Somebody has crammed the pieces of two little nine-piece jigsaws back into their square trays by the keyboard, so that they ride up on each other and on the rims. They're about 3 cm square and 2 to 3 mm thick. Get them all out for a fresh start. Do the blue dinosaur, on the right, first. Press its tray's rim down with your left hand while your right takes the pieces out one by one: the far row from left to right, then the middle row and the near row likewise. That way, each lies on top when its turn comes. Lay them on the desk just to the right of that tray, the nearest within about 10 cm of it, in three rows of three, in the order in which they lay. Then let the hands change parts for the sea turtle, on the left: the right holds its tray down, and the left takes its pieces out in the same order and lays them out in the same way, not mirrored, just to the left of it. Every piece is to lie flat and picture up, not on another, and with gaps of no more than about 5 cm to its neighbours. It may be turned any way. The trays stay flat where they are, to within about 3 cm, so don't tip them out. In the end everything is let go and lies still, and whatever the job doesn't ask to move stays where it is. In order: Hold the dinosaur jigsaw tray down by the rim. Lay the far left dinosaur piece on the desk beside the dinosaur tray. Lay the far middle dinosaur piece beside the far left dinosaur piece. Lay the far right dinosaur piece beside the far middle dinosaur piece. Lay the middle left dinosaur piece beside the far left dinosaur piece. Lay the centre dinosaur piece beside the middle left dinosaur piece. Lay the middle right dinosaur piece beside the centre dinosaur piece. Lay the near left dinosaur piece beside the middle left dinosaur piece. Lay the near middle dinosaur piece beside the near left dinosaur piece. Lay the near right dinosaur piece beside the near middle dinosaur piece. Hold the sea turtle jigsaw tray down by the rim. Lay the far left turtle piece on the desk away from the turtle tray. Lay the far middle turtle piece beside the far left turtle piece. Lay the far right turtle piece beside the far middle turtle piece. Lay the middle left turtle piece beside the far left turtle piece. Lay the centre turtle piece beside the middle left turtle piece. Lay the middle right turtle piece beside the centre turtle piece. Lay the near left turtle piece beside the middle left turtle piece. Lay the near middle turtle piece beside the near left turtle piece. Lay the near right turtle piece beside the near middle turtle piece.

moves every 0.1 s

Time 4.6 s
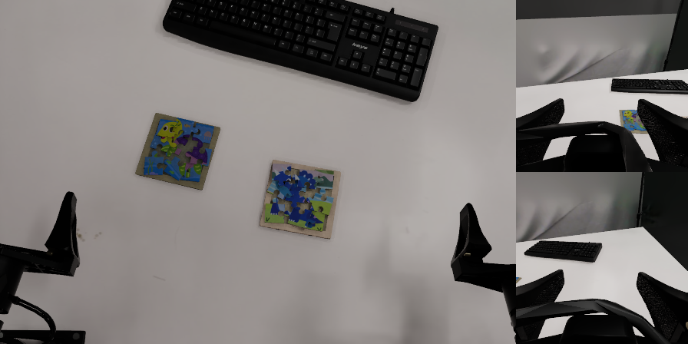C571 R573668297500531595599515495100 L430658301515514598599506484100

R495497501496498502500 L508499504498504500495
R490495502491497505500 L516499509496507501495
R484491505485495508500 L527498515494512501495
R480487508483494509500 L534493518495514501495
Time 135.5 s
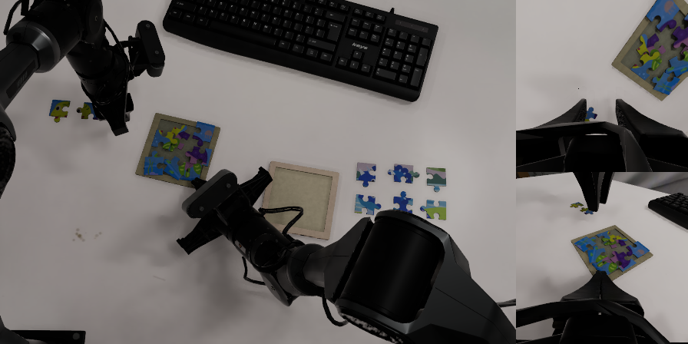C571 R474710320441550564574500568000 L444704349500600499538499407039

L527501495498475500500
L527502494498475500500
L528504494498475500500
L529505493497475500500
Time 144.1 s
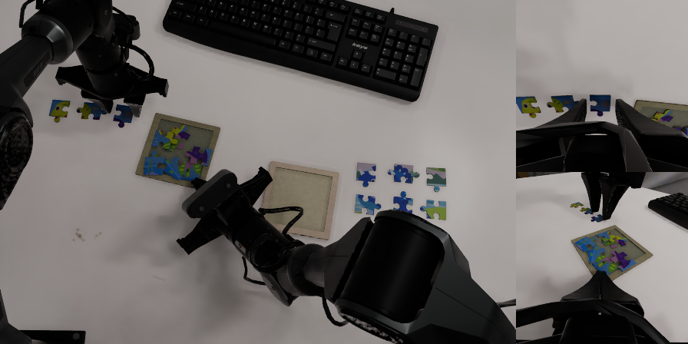C571 R474710320441550564574500568000 L443710351498600491599501487039

L503489499501495500500
L505487497500489500500
L508489495500482500500
L511492493500478500500
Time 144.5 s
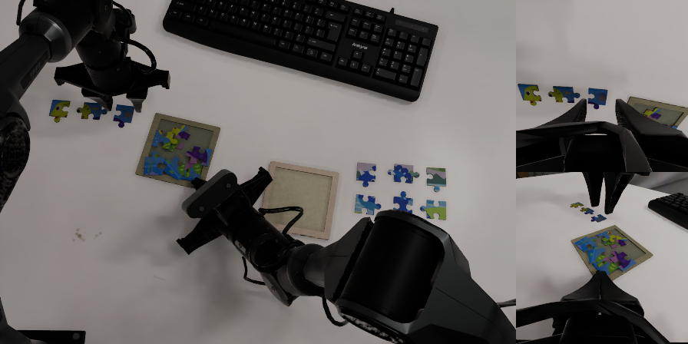C571 R474710320441550564574500568000 L444706351498600492600502500039

L513495491500476500500
L513499489499475499500
L512502489499474499500
L512503490500474499500
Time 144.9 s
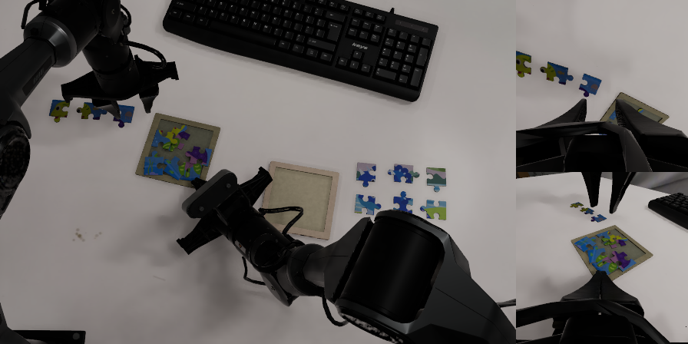C571 R474710320441550564574500568000 L448704347500600491596503528039

L512503492501474500500
L513503493501474500500
L513503493501474499500
L513503493501474499500
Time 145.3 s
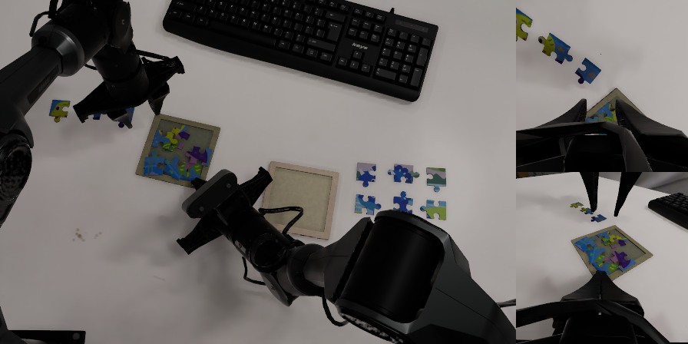C571 R474710320441550564574500568000 L452704345501600492584504554039

L512503493501474499500
L512504492501474500500
L512504492501474500500
L513504492501474499500
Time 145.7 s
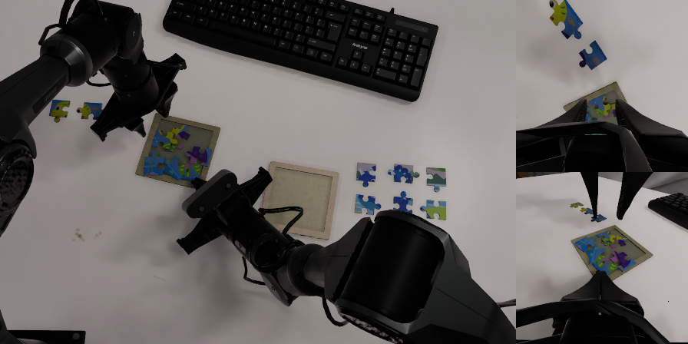C571 R474710320441550564574500568000 L456704342502600493565504576039

L512503493501474499500
L512503493501474500500
L512503493501474500500
L511504492501475500500
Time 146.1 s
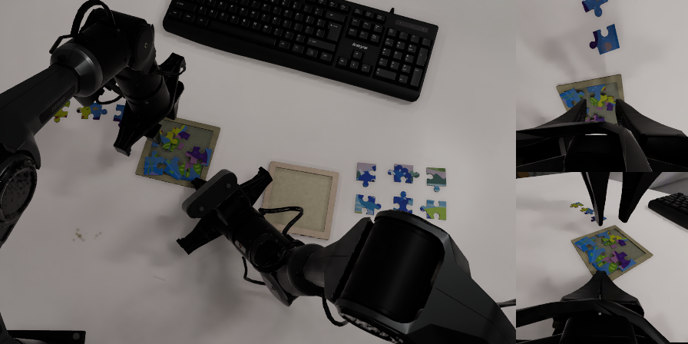C571 R474710320441550564574500568000 L460703339503600495541503591039

L507504495501483500500
L505504496500485500500
L504503496500486500500
L503503496500489500500
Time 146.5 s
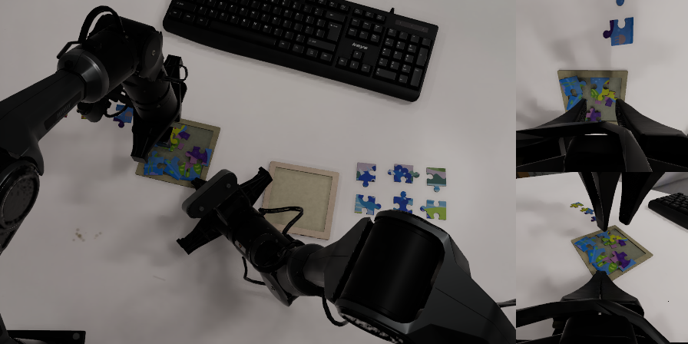C571 R474710320441550564574500568000 L462703338504600496524503597039

L501506498501495501500
L499510499501500502500
L498511500502502503500
L497512500501502503500
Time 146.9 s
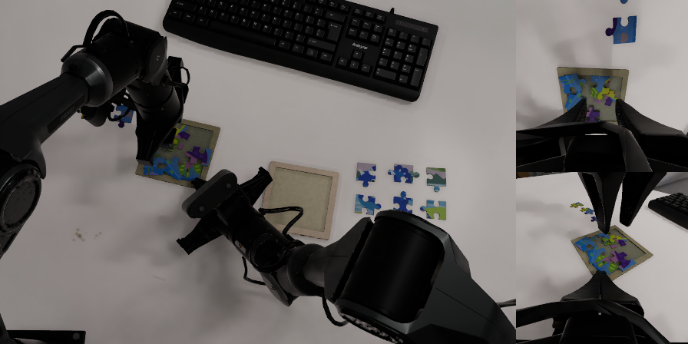C571 R474710320441550564574500568000 L463704338503600498522502598039

L497511499
L497510498
L497510498
L497510498
L497510498
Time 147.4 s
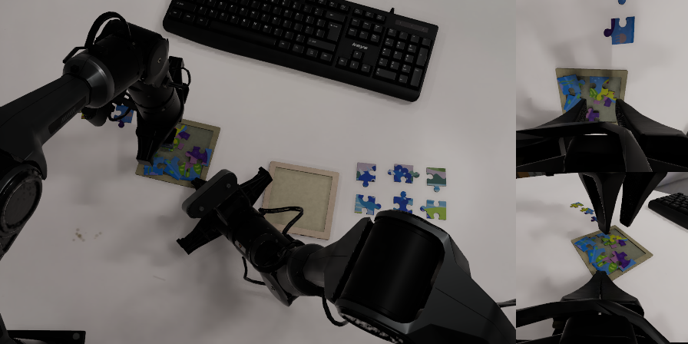C571 R474710320441550564574500568000 L463704338502600498522501597039

L497510498
L498508498
L498505499
L499502499
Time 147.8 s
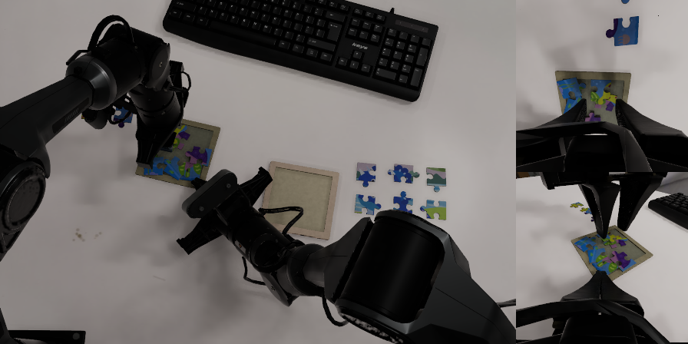C571 R474710320441550564574500568000 L462706337501600497523502597039

hold
hold
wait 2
L500506500501502501500
L500512499501503501500
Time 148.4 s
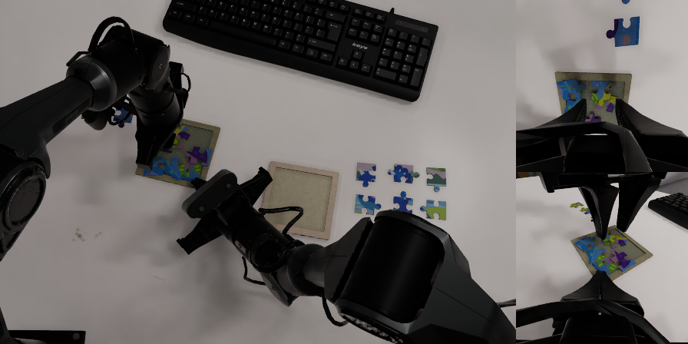C571 R474710320441550564574500568000 L462707337501600498523502597039

L500513499
L501511499
L501507499
L500505499
